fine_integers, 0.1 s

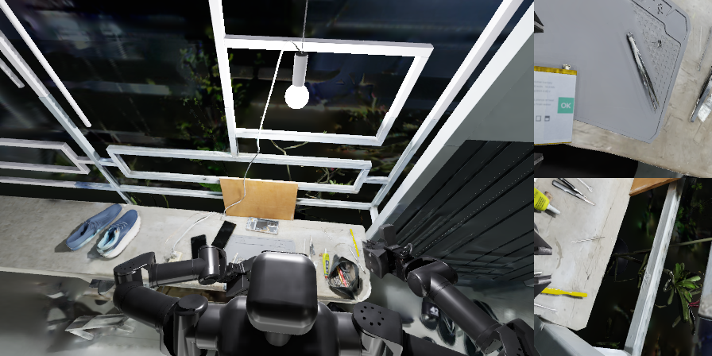R 369 -382 207, 66 24 -71, 34 -94 0, 17. L 248 99 45, 21 -50 -84, -94 -35 -3, 100. Camera -73 19 1199, 62 4 -79, 6 -100 0
36922,-38202,20746,-27476,-4837,-11267,1669,24837,9912,4497,22562,-15770,6922,9966

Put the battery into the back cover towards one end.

36922,-38209,20743,-27479,-4840,-11266,1705,22993,10166,3871,22053,-16482,6528,10317
